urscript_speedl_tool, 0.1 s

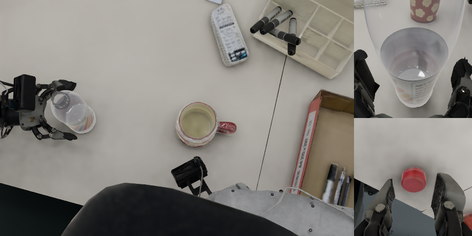R 86 998 -16, 0 100 0, 88 0 48, 51. L -217 925 198, 98 19 6, 6 0 -100, 101. Camera 1018, 0 98 19, 100 0 0

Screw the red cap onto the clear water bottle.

speedl(in_tool([-0.003, -0.002, 0.007, 0.00, 0.00, 0.00]), a=5) # right
rq_move(155) # right
speedl(in_tool([-0.005, 0.007, 0.009, -0.03, -0.02, 0.00]), a=5) # left
rq_move(51) # left
